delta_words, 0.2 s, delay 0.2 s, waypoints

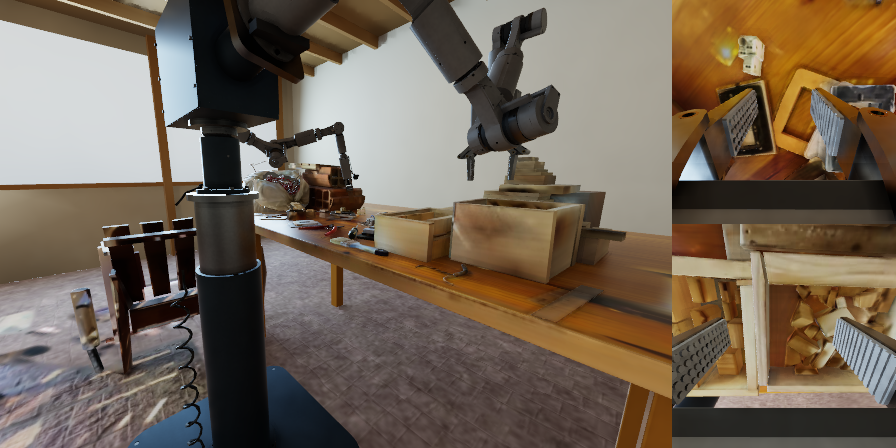R 382 14 667, 2 100 -3, 66 -3 -75, 81. L 74 114 1274, 20 97 11, -1 11 -99, 47. Camera 200, 0 18 98, 100 0 0

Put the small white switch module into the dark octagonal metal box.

R left 2 down 2 tipaway 0 L right 41 up 2 away 43 tipaway 2 cw 3 tipright 2 open 2
